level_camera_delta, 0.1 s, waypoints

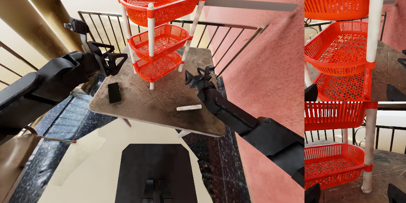R 226 363 409, -26 -4 96, 96 -1 26, 74. L -126 199 322, 65 13 75, 76 1 -65, 74. Base. Camera 511, 0 87 50, 100 1 0

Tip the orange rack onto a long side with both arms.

R500500530496503499501 L508498506500503500502 B500500500
